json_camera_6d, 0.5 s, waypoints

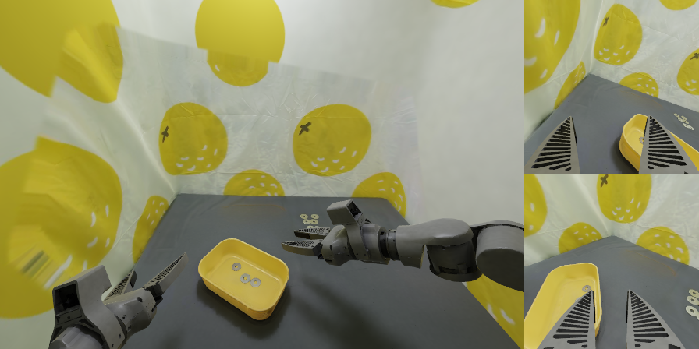R 87 183 593, -67 19 72, 65 -32 69, 54. L -239 215 491, -1 -12 99, 94 -33 -3, 119. Base. Camera 584, 0 -88 -47
{"right": {"position": [0.087, 0.183, 0.593], "rotation": [-0.358, -0.929, -0.091, 0.651, -0.318, 0.690], "gripper": 0.054}, "left": {"position": [-0.239, 0.215, 0.491], "rotation": [-0.333, -0.936, -0.112, 0.943, -0.332, -0.030], "gripper": 0.119}, "base": [0.000, 0.000, 0.000]}

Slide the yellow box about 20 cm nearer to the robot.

{"right": {"position": [0.086, 0.186, 0.592], "rotation": [-0.358, -0.929, -0.091, 0.651, -0.318, 0.690], "gripper": 0.055}, "left": {"position": [-0.239, 0.215, 0.491], "rotation": [-0.333, -0.936, -0.112, 0.943, -0.332, -0.030], "gripper": 0.119}, "base": [0.000, 0.000, 0.000]}
